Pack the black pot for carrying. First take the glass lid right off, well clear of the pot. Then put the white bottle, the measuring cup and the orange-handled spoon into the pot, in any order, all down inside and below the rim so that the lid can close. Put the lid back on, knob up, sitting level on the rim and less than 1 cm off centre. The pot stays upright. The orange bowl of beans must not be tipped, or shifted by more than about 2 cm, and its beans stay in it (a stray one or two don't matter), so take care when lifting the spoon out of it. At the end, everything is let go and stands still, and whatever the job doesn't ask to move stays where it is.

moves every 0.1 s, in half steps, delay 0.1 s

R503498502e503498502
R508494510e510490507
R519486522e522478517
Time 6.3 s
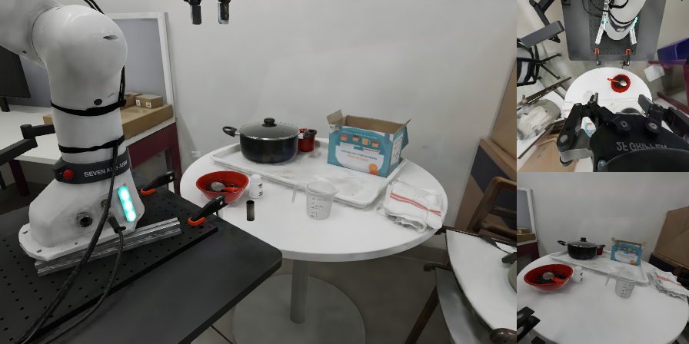C524 R476502433499600500428500569088e389443353

R532478541e538464529
R548468562e559448545
R560462582e579434561
R571462602497502501500e596426580
R582464621e610422597
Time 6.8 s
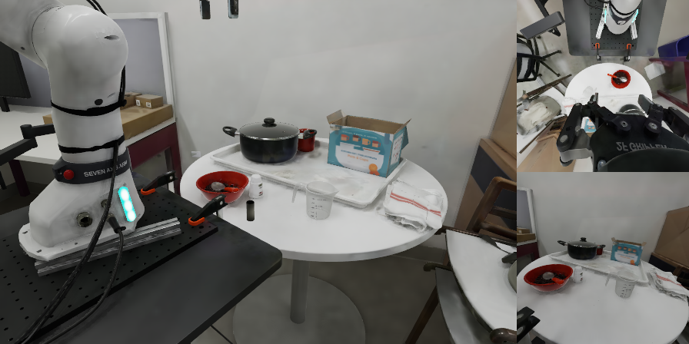C524 R483498441501600501427500569088e396437359

R588472640e622424615
R595480659e634432633
R598494676496504502500e641442648
R602508691496504502500e646458663
R600526704e649476675
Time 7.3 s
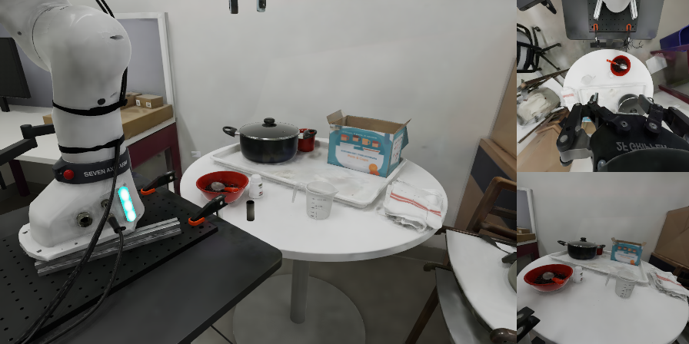C524 R496495463502600500428502569088e414428375

R596546714e647498685
R591566722e642520692
R584586725e636542695
R574604725e627564693
R563620720e615584690
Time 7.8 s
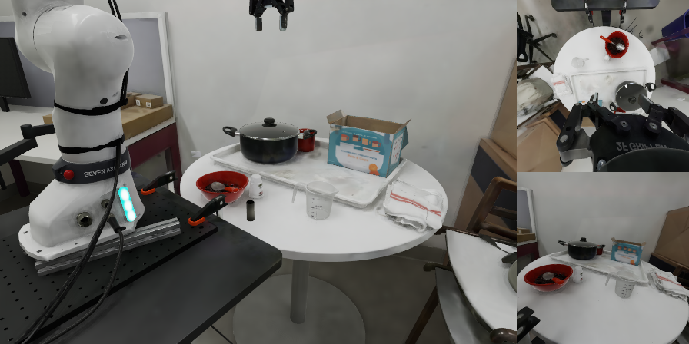C524 R512509503502600499428502569088e438429408

R551634712e602604684
R541644702500502500500e587618674
R531652688e574630662
R518656675e560640646
R510654659e549644630
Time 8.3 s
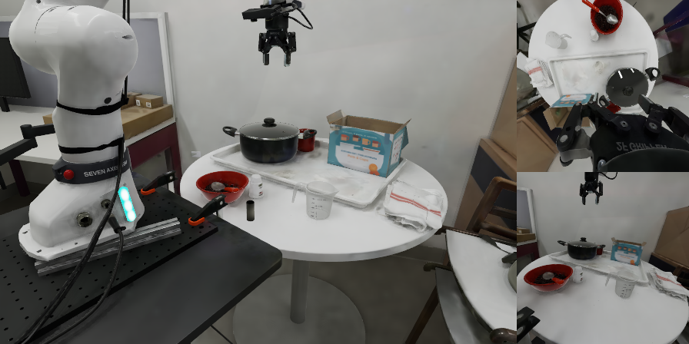C524 R516535534501600498427502569088e453444434

R502650642504502501500e537642615
R496640626e528638597
R491628608e520630581
R491612591e514618565
R490590575e508602552
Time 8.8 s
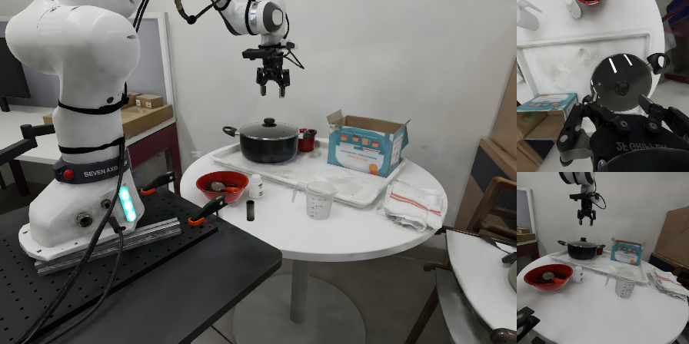C524 R514564554501600497427502568088e458466453

R491568562e507584539
R496540548504504501500e504562527
R502516536e503540517
R506500526
R505494521
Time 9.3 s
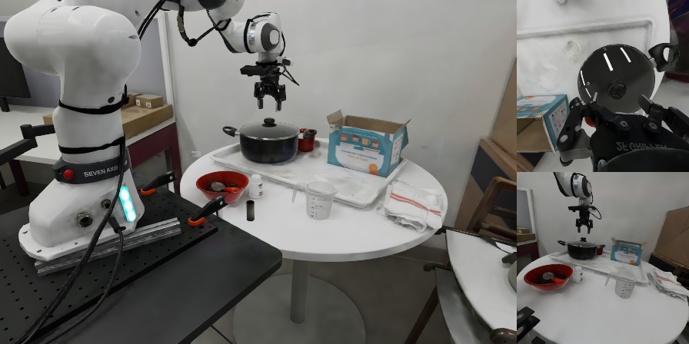C524 R512576561501600498427502568088e459477459

R503492514
R502496508
hold
hold
R499502497
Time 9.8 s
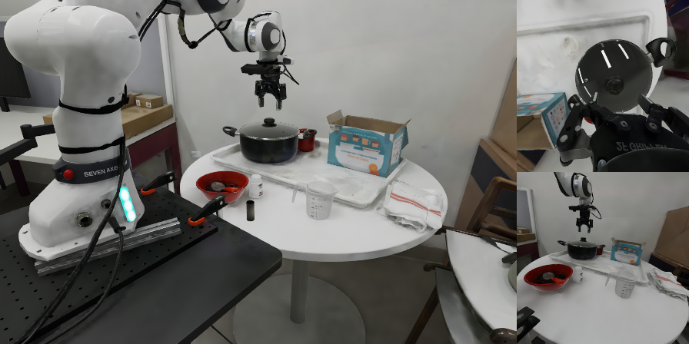C524 R512575564500600500428500569088e460479459

hold
hold
hold
hold
hold
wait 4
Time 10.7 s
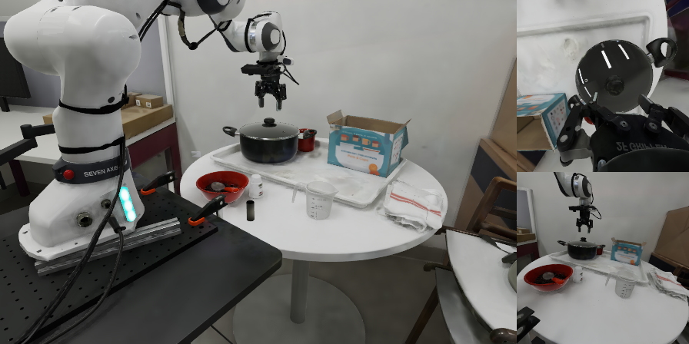C524 R512575564500600499428501569088e460480459

hold
R498528496500500500482
R497558493500500500482
R496582492500500500486
R498572496
R500548500
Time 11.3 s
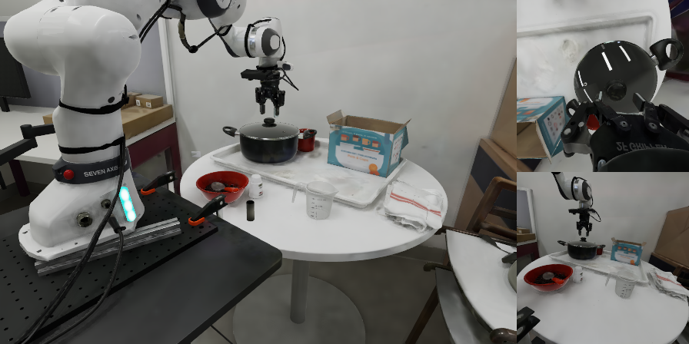C524 R512582562500600497428501569070e460482460

R502522504
R503504507507500497500
R503498507507500497500
R502500504
hold
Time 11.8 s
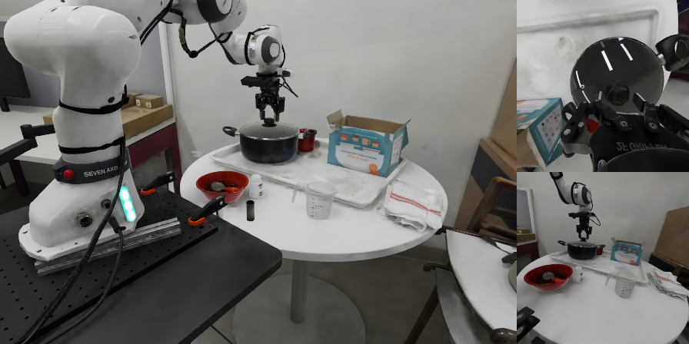C524 R512586563500600499428501569071e460484461

R498500496500500500460
R497496493500500500460
R498494496500500500460
R498494496500500500460
R499496497500500500460
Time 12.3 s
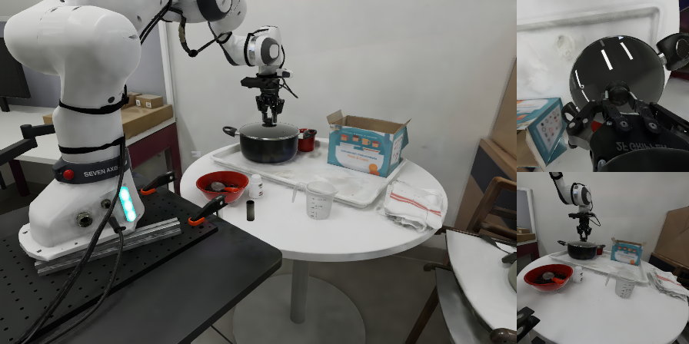C524 R512587563501600500428501569046e460483460

R500496500500500500460
R500496500500500500460
R500496500500500500460
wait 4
R502484501
R502472501
R502438501
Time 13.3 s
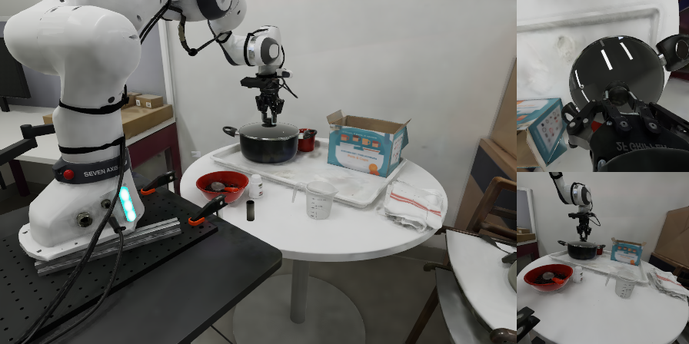C524 R512586562501600500428501569045e460482460

R500406500
R499418497
R496442495
R496472495
R495494494
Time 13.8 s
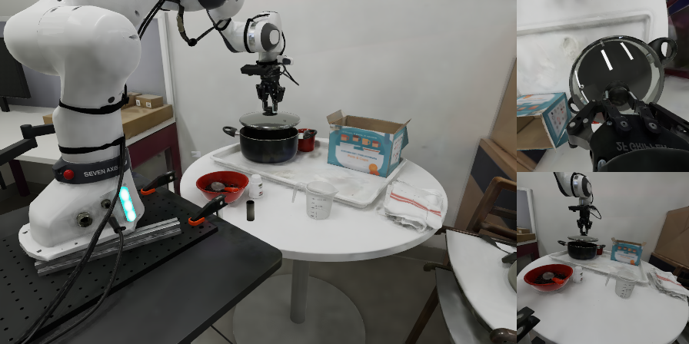C524 R512574563501600501428500569045e459477458

R496502495
hold
R499496502
R501494503
R501494506
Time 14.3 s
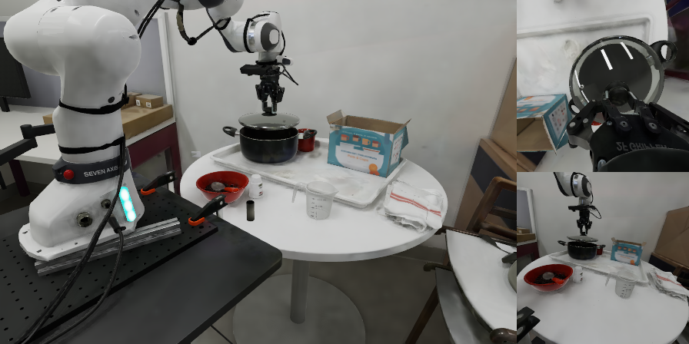C524 R512575562501600500428501569045e459476458

R501494506
R501494506
R501496506
hold
hold
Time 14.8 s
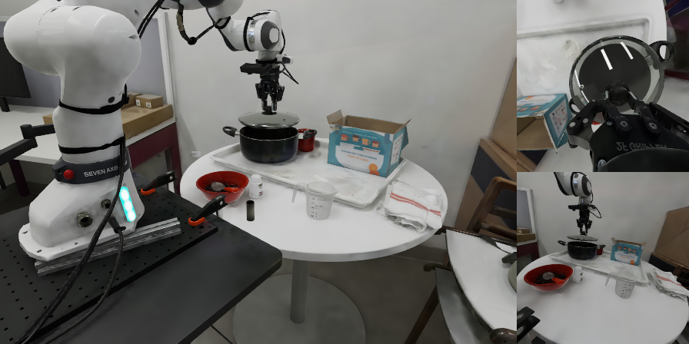C524 R512574562501600500428501569045e459476458

R502504501
R502504501
R502504501
R517504478
R536504454
R552504431
R563502415
R564496406
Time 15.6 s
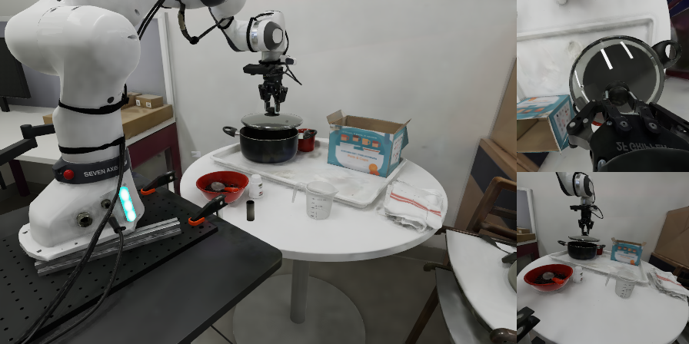C524 R516575558500600499429501570045e461475457

R544492426
R536490426
R535492424503494499490
R542494417503494499490
R533494430503494499490
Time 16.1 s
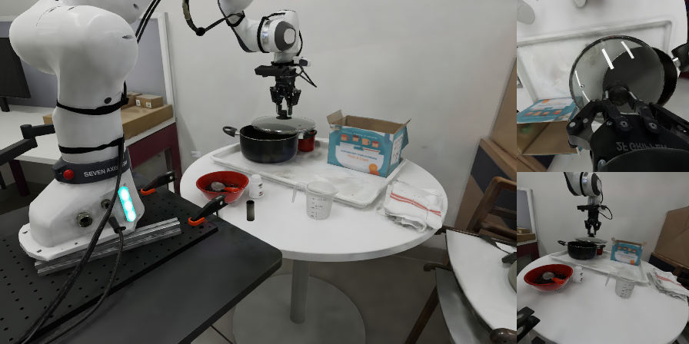C524 R526575546500600498429501571045e464470452

R538494427
R539494425504496498490
R543494416504496498490
R532494432504496498490
R534492429504496501490
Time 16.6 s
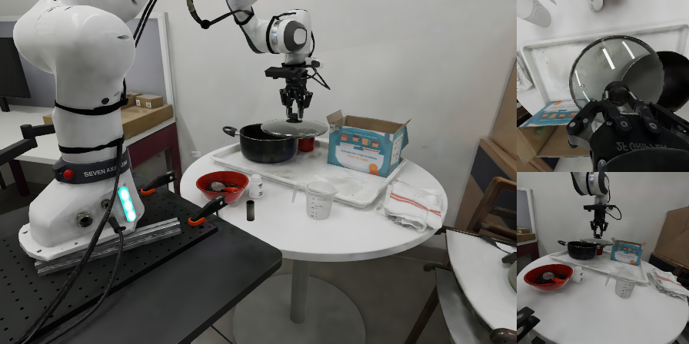C524 R536575532500600497429502571045e467465446

R536492426506496499490
R544492418506496499490
R531492434506496499490
R533492430506496499490
R534492429506496499490
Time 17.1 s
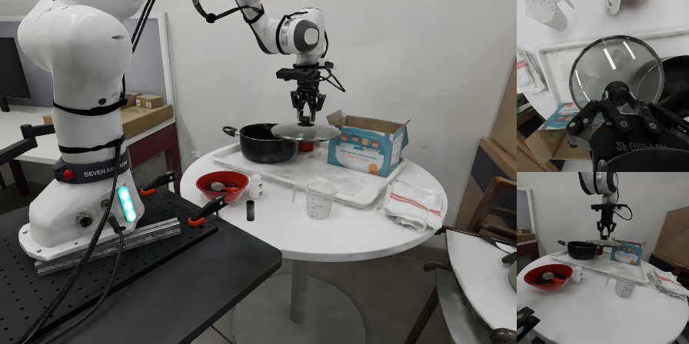C524 R544575522500600497429502570045e470462442

R540494421506496499490
R528494437506496499490
R533504438507496500490
R536516437507496500490
R541526433506496499490
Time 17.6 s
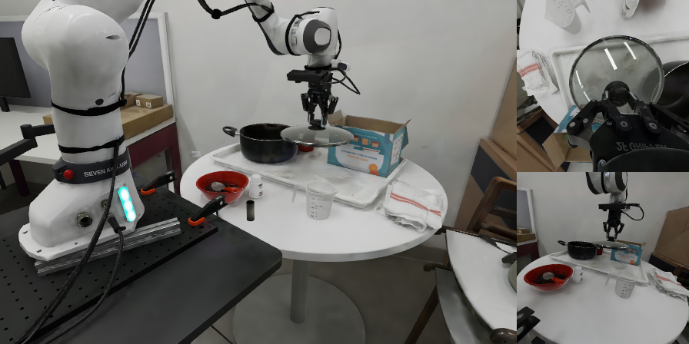C524 R551576511500600497429502570045e472460438

R534550446506496499490
R529572464506498499490
R521592483506496499490
R517604500506496499490
R516608509506496499490
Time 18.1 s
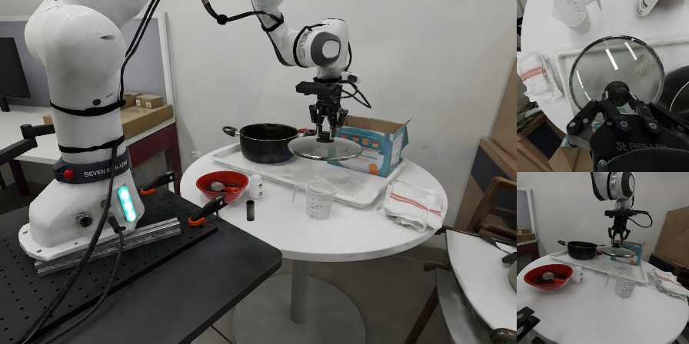C524 R557585502500600497429502570045e476463436

R519600515507496497490
R521574515507498497490
R523562516507498497490
R523552516507498497490
R521546515507498497490
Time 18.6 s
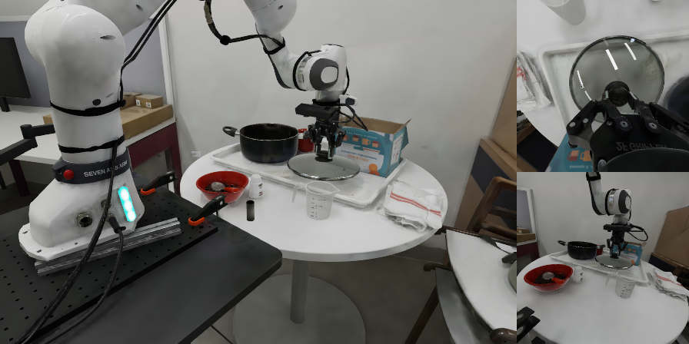C524 R557601503499600497428502570045e480473440

R520544514507498497490
R519538511507498497490
R518534510507498497490
R516530509506498499490
R516528509506498499490
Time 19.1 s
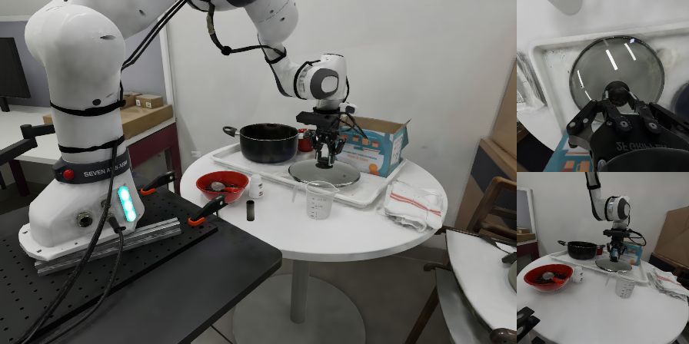C524 R558608504500600497428502570045e482479442

R514526507506498499490
R513528506506498499490
R511522505506498499490
R512516503506498499490
R512510503506498499490
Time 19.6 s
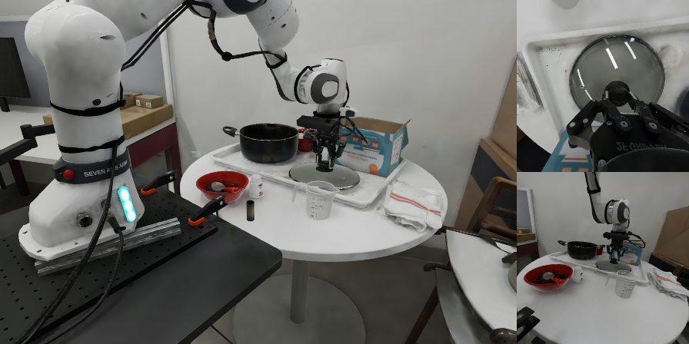C524 R559611505500600497428502570045e482481442

R511508502506498499490
R509508501506498499490
R509508501506498499490
R509508501506498499490
R506506502
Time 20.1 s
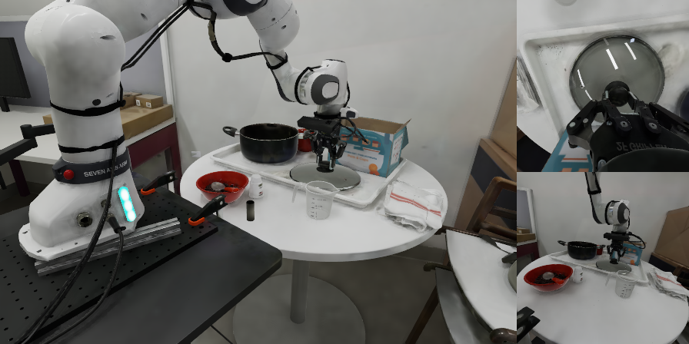C524 R560611505500600498428502569045e483482442

R502504501
hold
R496502502
R496502502
hold
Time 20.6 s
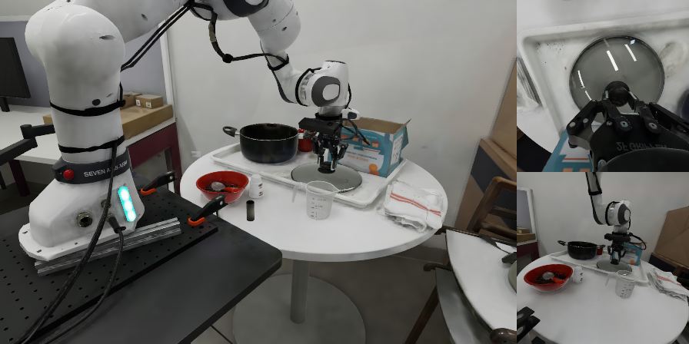C524 R561612505501600499428501569045e483483442

hold
hold
hold
hold
R498500499500500500524
R498500499500500500524
